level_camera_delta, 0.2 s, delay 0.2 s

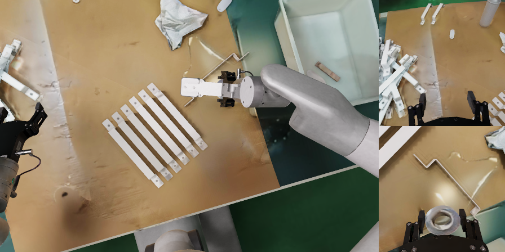R 124 741 151, -17 96 21, 0 -22 98, 56. L -342 601 69, -11 59 80, 99 0 14, 70. Camera 874, 4 100 6, 100 -4 0

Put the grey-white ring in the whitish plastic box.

R547494523502511502459 L500500500500500500501
